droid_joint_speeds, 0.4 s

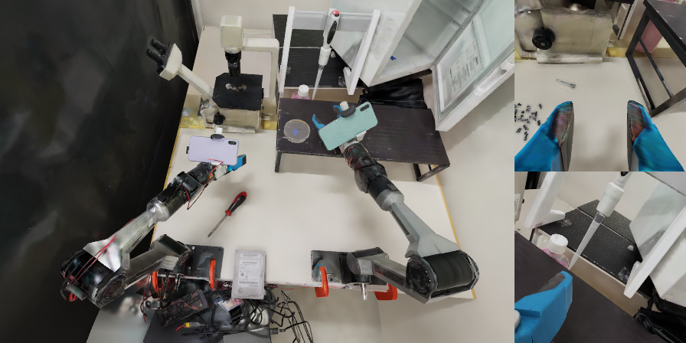R joints 13 70 -40 -6 -13 114, 457 -179 238, 95 21 -23, 30 -83 46, 59. L joints -26 62 -34 14 14 105, 337 135 122, 73 -27 -62, -20 -96 19, 65. Camera -124 40 899, 46 1 -89, 5 -100 2

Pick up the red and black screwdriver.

[0.16, -0.02, -0.18, 0.01, 0.32, -0.21, 0.59, -0.36, -0.10, -0.08, 0.04, 0.41, -0.34, 0.55]
